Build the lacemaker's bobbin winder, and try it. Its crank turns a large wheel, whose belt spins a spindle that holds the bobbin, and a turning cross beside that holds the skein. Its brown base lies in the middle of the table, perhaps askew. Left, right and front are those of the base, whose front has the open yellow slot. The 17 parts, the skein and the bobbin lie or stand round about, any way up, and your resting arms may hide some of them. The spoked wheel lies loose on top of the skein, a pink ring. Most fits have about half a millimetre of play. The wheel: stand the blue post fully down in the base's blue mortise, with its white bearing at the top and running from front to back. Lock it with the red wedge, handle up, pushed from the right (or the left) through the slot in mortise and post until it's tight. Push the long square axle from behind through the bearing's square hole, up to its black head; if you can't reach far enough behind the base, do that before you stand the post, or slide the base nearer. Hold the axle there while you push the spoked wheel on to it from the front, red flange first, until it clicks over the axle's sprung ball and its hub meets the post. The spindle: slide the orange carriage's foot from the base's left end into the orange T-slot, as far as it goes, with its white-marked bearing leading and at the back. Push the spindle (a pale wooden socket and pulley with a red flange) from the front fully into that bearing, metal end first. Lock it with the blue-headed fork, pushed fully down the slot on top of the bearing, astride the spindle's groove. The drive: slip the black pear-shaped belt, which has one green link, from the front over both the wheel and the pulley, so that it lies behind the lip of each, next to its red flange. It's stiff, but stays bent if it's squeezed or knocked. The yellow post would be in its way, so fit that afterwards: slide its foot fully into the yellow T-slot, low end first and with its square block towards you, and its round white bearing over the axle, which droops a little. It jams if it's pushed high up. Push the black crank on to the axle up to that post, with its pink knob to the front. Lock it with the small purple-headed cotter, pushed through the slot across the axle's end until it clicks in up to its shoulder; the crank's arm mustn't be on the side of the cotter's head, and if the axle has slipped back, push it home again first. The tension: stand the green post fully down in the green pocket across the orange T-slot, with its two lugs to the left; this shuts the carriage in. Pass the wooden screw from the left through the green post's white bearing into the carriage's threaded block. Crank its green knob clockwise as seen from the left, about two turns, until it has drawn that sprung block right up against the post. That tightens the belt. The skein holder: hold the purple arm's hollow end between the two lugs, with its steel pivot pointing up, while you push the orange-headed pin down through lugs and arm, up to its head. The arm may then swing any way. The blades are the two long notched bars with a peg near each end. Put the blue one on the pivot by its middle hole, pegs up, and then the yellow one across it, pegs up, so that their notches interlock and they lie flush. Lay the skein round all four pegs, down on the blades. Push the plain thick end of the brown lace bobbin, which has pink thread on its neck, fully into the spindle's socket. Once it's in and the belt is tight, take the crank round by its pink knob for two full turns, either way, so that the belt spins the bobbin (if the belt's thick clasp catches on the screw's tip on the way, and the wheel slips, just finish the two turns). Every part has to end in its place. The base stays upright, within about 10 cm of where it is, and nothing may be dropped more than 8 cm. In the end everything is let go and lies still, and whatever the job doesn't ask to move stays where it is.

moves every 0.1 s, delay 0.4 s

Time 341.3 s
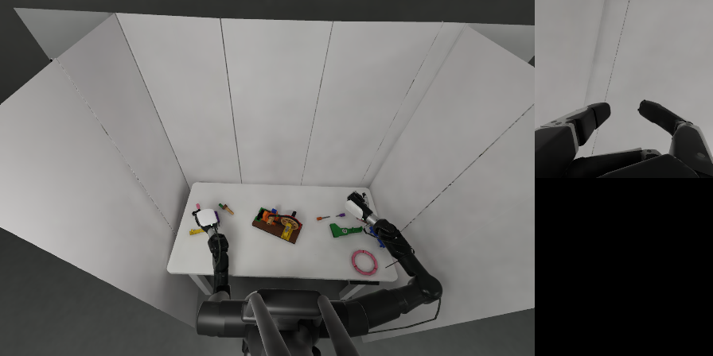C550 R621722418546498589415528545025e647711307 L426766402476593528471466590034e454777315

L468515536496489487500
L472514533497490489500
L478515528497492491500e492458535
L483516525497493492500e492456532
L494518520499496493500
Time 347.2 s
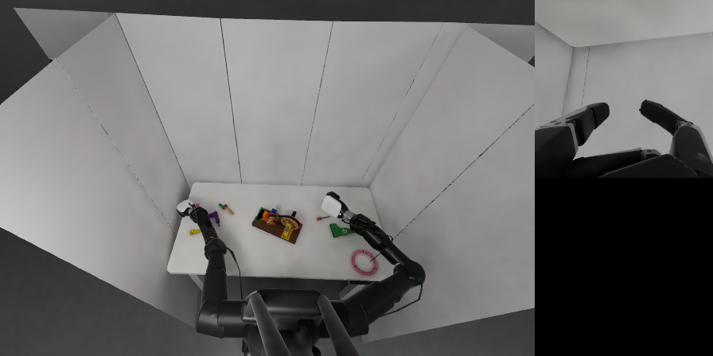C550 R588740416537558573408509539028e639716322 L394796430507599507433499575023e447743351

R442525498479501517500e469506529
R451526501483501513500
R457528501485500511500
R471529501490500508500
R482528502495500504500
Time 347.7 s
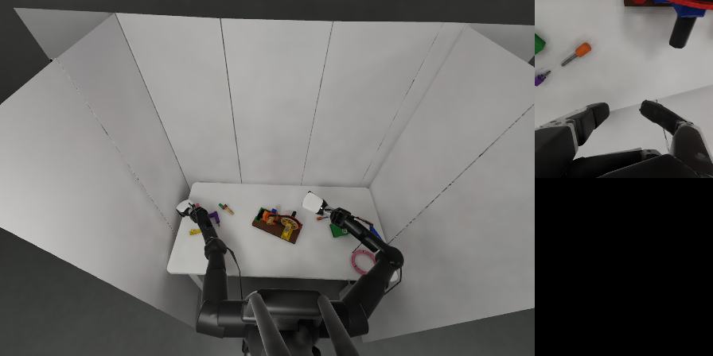C550 R561752415513589544408493539028e628720336 L394796430507599507433499575023e447743351

R491523499497500501500e493504504
R497516499e498497503
R499507500
R500500502
R499498502
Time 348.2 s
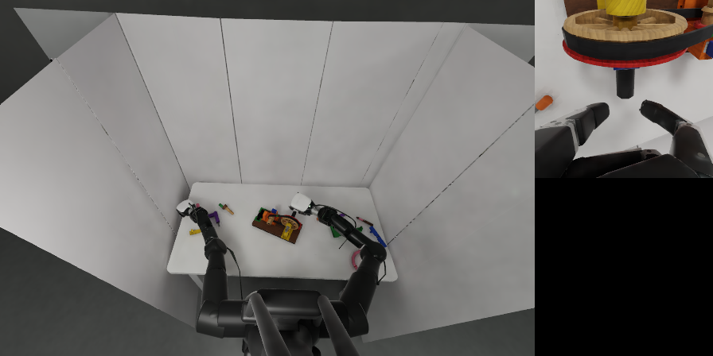C550 R546764417499596528410487542028e617727343 L394796430507599507433499575023e447743351

R500499501
R500499502
hold
hold
hold
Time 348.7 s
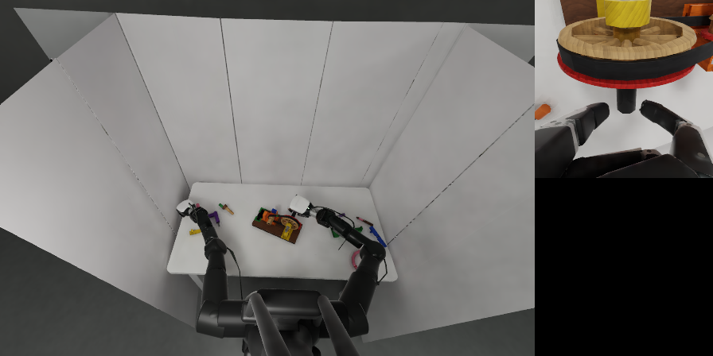C550 R545767416499596527410488542028e617726344 L394796430507599507433499575023e447743351

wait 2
R499503500
R499506500500499501500
R499509500
R500511500
R499512498e499497502
R499511498e499495502
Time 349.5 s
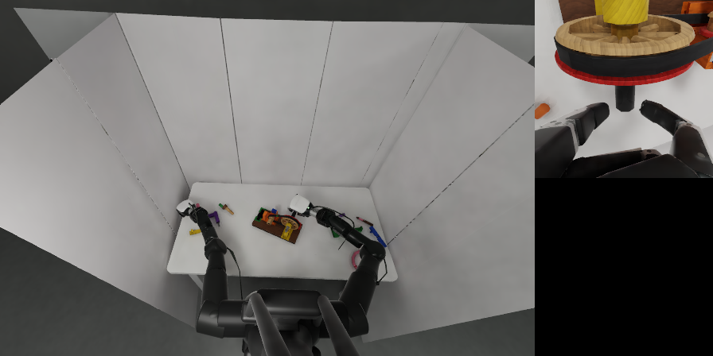C550 R545767417499596527410487542028e617726344 L394796430507599507433499575023e447743351

R501509500
R501507502
R501504501
R500503500
hold
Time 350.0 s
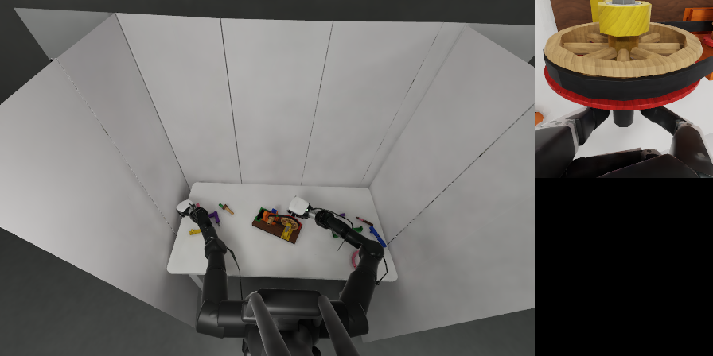C550 R544772417498596527410486541028e616726345 L394796430507599507433499575023e447743351

hold
R500501500500499499496
R500502500
R500502501500500500492
R499501501500500500493
R499501501500500500478
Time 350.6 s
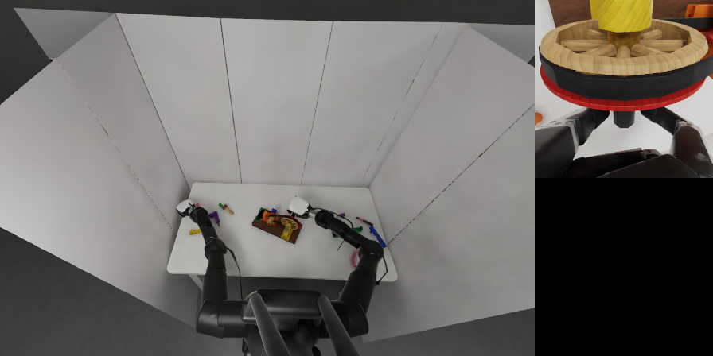C550 R544773417498596527410486541028e615727345 L394796430507599507433499575023e447743351

R500500501501500500481e500495502
R500500500500500500485e500495502
R501500500500500499485
R501500500500500499485
R500500500
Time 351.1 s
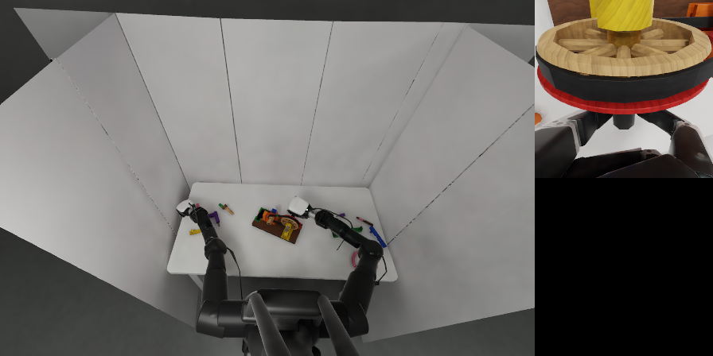C550 R544773418498596527410486541020e615727345 L394796430507599507433499575023e447743351

hold
hold
hold
hold
hold
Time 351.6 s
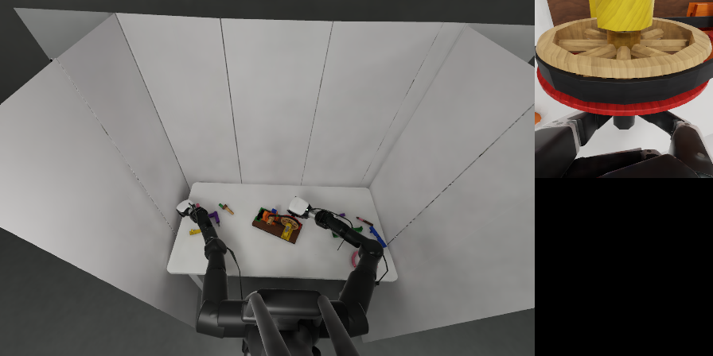C550 R544773418498596528410487541020e615727345 L394796430507599507433499575023e447743351

R502500501502500506490
R503500501505501513490
R500501498508500524490
R496502495511500532490
R497504494511500535490
R497505494511500535490
R497505495508500527490
R496506495504500520490e480521497
R496505496501499511490e488509501
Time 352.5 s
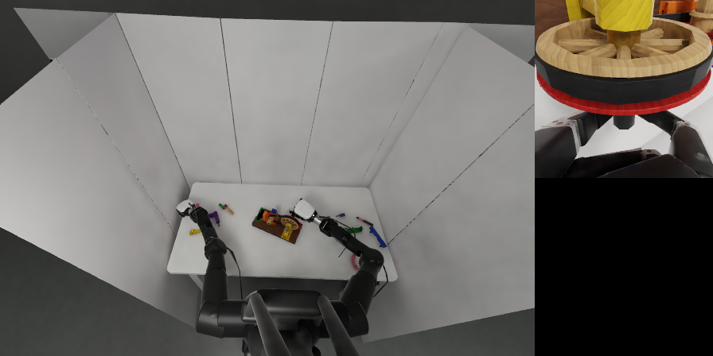C550 R544773418468585542419452535019e616736339 L394796430507599507433499575023e447743351

R496504496500499504490
R496502496
R496502497
R496501497
R496501497
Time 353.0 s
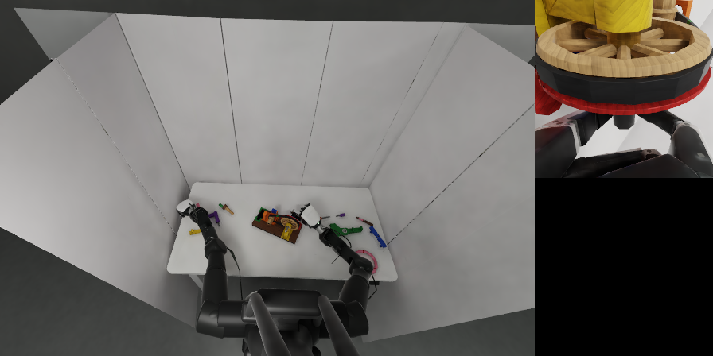C550 R544773417443563553442424528019e610749335 L394796430507599507433499575023e447743351

R497501497
R497501497
R497501497
R497501497
R497501497
R497501497
R498501498
R498501498
R498501498
R498501498
R498501498
R498501498
R498501498
R498501498
R499501499500499500519
R499500499500500500519
R499501499500500500513
R507500506501503499505
R508500507501503499500
R509500507501503499500
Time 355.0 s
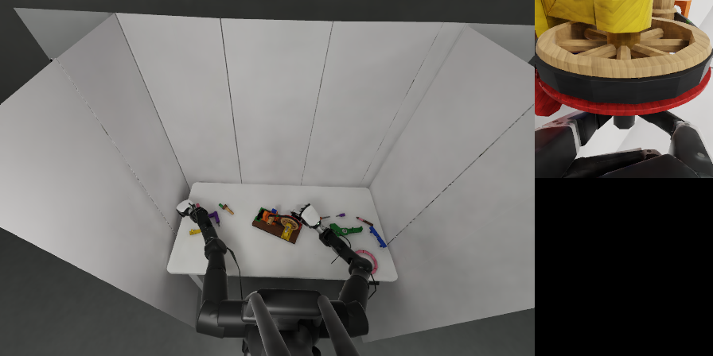C550 R543773417441562552442423527023e609749335 L394796430507599507433499575023e447743351

R507499506
R506499505
R506499504
R505499504
R504499503
R502499502
hold
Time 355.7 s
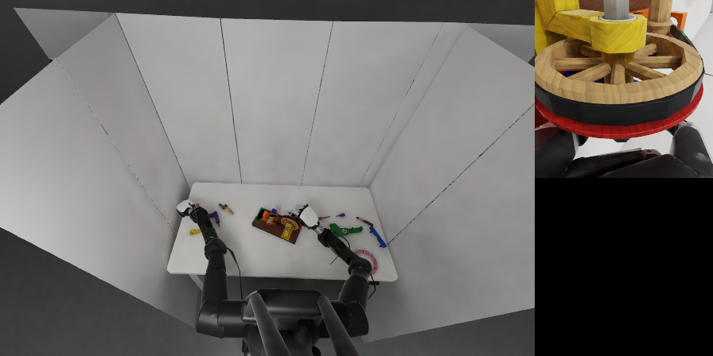C550 R541774416441562551442423526028e609749335 L394796430507599507433499575023e447743351

hold
hold
R503497499
R507494498
R519489497498502500500
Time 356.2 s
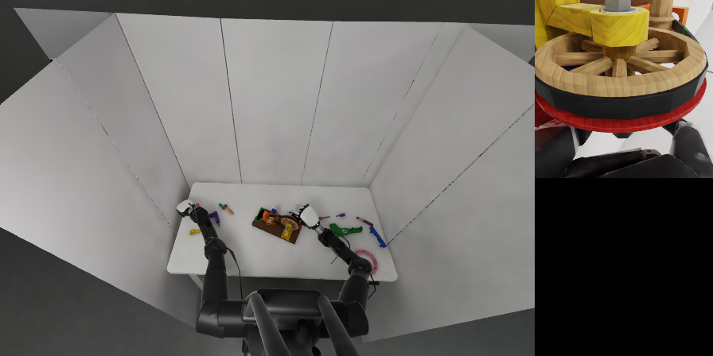C550 R542774417441562552442423527028e610749335 L394796430507599507433499575023e447743351

R528484496498505501500
R546480495497511502500
R559480494495515504500
R569480493493518504500
R572481493493519504500e542480463
R572479491493520504500
R572480492493520504500
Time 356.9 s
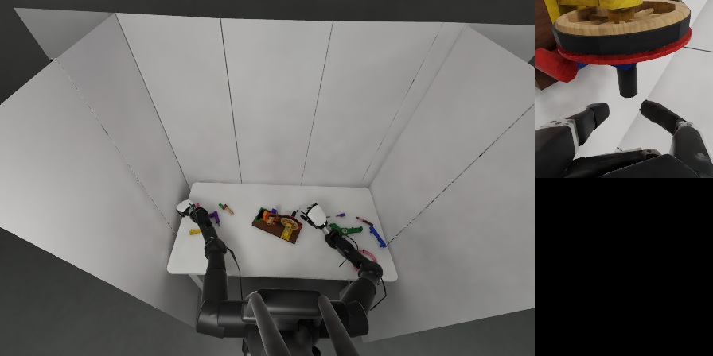C550 R555767415445563555448423536028e620745329 L394796430507599507433499575023e447743351

R566480492493518504500
R562482493494517503500
R543486494496512501500
R528491495497508501500
R512495497499503501500e503501491
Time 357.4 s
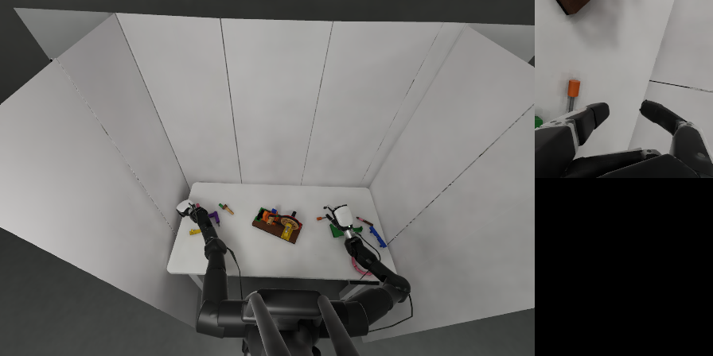C550 R589758412460566564472425560028e636737313 L394796430507599507433499575023e447743351

R503499498e500504495
hold
R497501499
R497500499
R497500499
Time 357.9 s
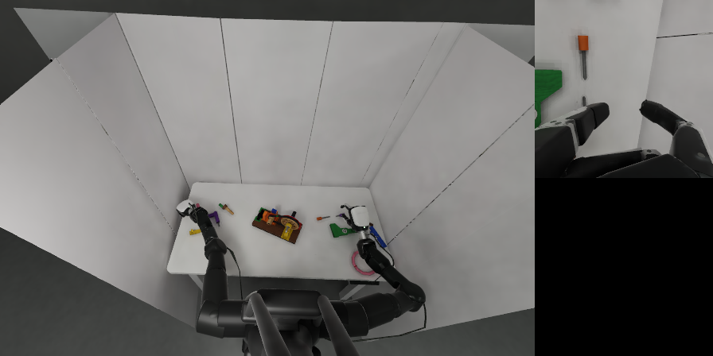C550 R606752410470569566484428568028e642731305 L394796430507599507433499575023e447743351

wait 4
L500496500
L501493500
L501482501
L502473502
L504462501502501501490
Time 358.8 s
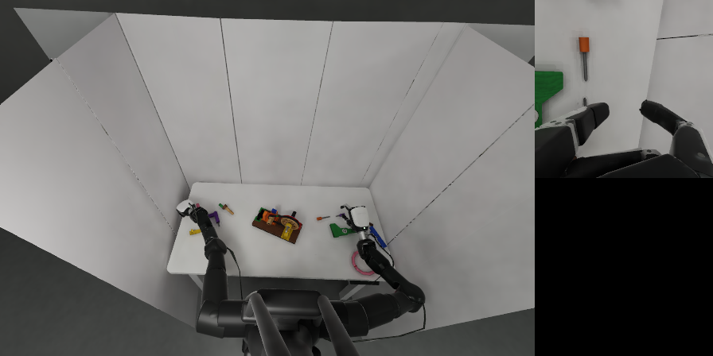C550 R606753410469569566484428568028e642731304 L394796430507599507433499575023e447743351

L506455498503501502490
L510443497506500503490
L514437495508500503490e528500505
L518435494512501506490e532503503
L522435494515501506490
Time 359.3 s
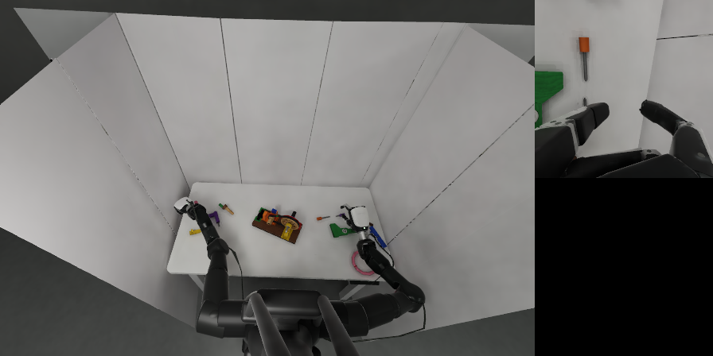C550 R606753410469569566484428568028e642731304 L395785429508599507433500574023e451744351

L526440492520502510490
L529443491525504514490
L537456489526509518490
L542468487525513520490
L548480485521518520490e509548454
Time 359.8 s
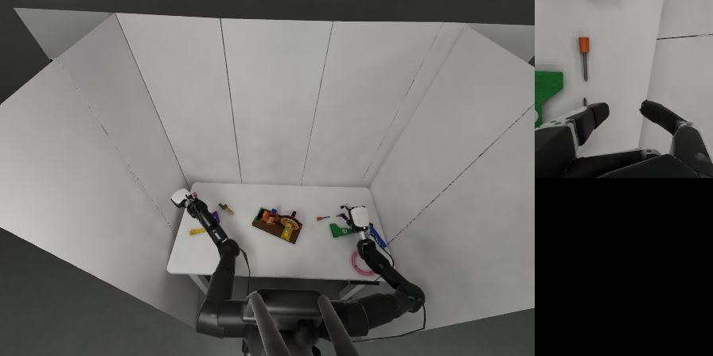C550 R606753410469569566484428568028e642731304 L401755425500597525435481573023e463747351

L550488484517521520490e492548450
L544499485511523519490
L538506486508523518490
L522510489505516513490e467524464
L512513493502510508490e467517471
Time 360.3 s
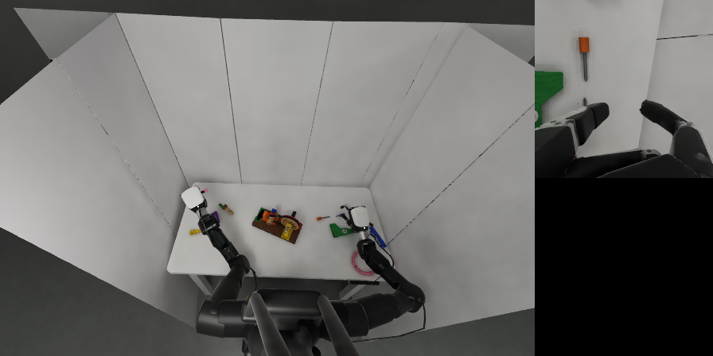C550 R606753410469569566484428568028e642731304 L422731422487572568464432564023e472762338

L502512497499504505490
L498507498
L498502499
hold
hold
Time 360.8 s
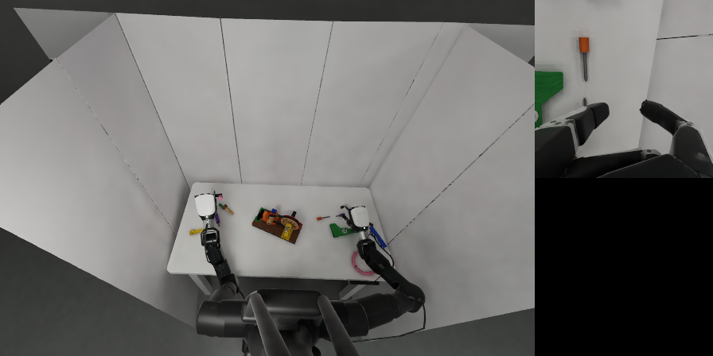C550 R606753410469569566484428568028e642731304 L438731417497559580499419559023e462774322

L507498497502502503490
L514495495503504506490
L531496489506510514490e477509476
L544495483509514522490e466510467
L552505478510517528490
L555513477510518529490
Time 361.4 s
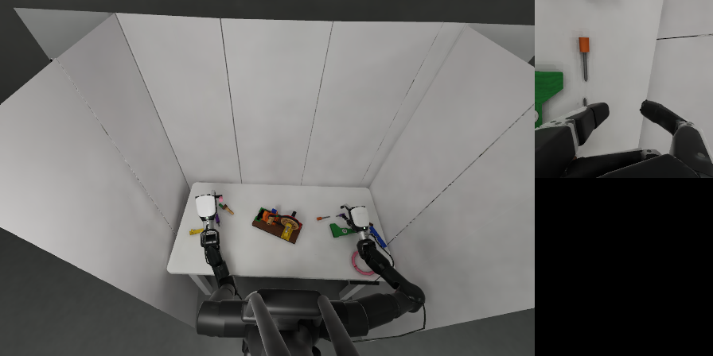C550 R606753410469569566484428568028e642731304 L439731417496559581503419559023e459776319

L558521478509519529490
L557524478509519529490e457495477
L556527479509519528490e453490484
L553531479509518529490
L553532481509518527490
